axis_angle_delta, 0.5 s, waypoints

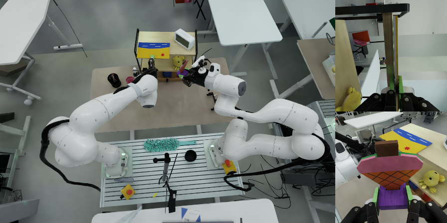R 376 -128 393, 62 66 -42, 73 -68 0, 51. L 547 43 345, 99 -12 0, 0 0 100, 6. Camera -149 -4 1176, 35 -2 -93, -9 -100 -2

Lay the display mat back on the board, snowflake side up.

right position: 0.0 0.0 0.0; gripper: 1.1
left position: 3.0 -0.9 11.9; rotation: -0.99 0.12 0.00 30.1; gripper: 0.0
